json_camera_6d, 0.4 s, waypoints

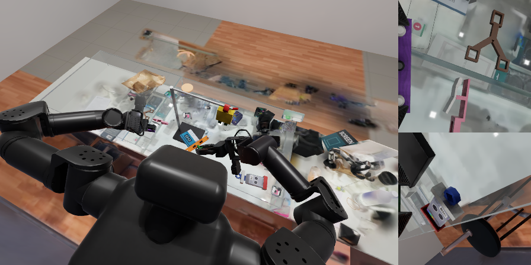R 2 90 872, -78 9 62, -57 33 -76, 30. L -313 -28 975, -11 10 99, 99 12 10, 85. Camera 894, 0 -51 -86
{"right": {"position": [0.002, 0.090, 0.872], "rotation": [0.274, 0.939, 0.207, -0.566, 0.331, -0.755], "gripper": 0.030}, "left": {"position": [-0.313, -0.028, 0.975], "rotation": [0.110, -0.988, 0.109, 0.987, 0.121, 0.103], "gripper": 0.085}}

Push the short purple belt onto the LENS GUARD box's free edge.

{"right": {"position": [0.009, 0.110, 0.900], "rotation": [0.634, 0.642, 0.432, -0.483, 0.764, -0.427], "gripper": 0.000}, "left": {"position": [-0.257, -0.021, 0.951], "rotation": [0.617, -0.785, 0.050, 0.783, 0.607, -0.139], "gripper": 0.044}}
